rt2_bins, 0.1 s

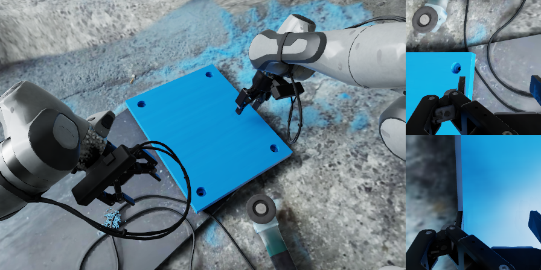R 642 -227 45, -11 40 -91, -20 89 42, 79. L 411 152 217, -33 -43 -84, -32 89 -33, 77. Camera 151 101 876, 47 -16 -87, -33 -94 0

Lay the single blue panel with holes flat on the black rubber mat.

0 128 123 126 127 128 128 29 128 128 128 128 128 128 29
